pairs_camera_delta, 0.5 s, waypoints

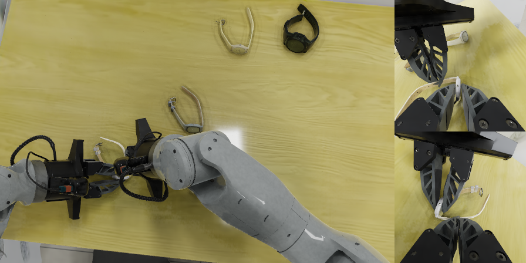R -131 54 977, -54 5 84, -19 -98 -6, 0. L -157 90 978, 77 2 64, -8 99 7, 8. Camera 988, 0 -28 -96

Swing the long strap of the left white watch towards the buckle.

R: position x=-10 y=+0 z=+0 rotation rx=-0.1 ry=+0.0 rz=+0.1 | L: position x=+0 y=+0 z=+0 rotation rx=+0.0 ry=-0.1 rz=+0.0 grip=-8
